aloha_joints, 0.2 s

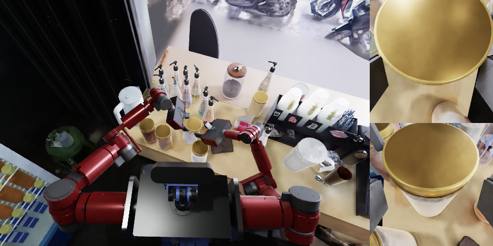R joints 135 -98 66 84 -144 76 -17, 449 -84 192, 45 70 -56, 82 -56 -4, 78. L joints -153 -114 139 -48 -54 82 40, 482 1 203, -4 -50 -86, -100 8 0, 72. Camera -128 -8 1232, 51 1 -86, 3 -100 0
[-2.668, -1.983, 2.423, -0.830, -0.945, 1.424, 0.701, 0.93, 2.354, -1.709, 1.155, 1.472, -2.513, 1.322, -0.304, 1.00]

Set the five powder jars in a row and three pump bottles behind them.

[-2.668, -1.983, 2.423, -0.830, -0.945, 1.424, 0.701, 0.73, 2.352, -1.713, 1.160, 1.456, -2.504, 1.313, -0.310, 1.00]
